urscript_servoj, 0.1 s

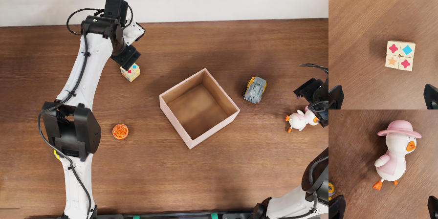R joints -26 101 83 -63 4 33, 319 -421 134, 11 -12 -99, -86 -50 -3, 83. L joints -13 131 128 -66 -6 30, 517 155 154, 35 2 -94, -61 -75 -25, 80. Camera 20 16 901, 37 0 -93, -3 -100 -1
servoj([-0.4582, 1.7669, 1.4505, -1.0931, 0.0685, 0.5774]) # right
rq_move(43) # right
servoj([-0.2215, 2.2919, 2.2311, -1.1606, -0.1010, 0.5215]) # left
rq_move(49) # left

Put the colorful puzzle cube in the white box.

servoj([-0.4731, 1.8210, 1.4601, -1.0911, 0.0996, 0.6209]) # right
rq_move(45) # right
servoj([-0.2305, 2.3716, 2.2636, -1.1596, -0.0879, 0.5346]) # left
rq_move(53) # left
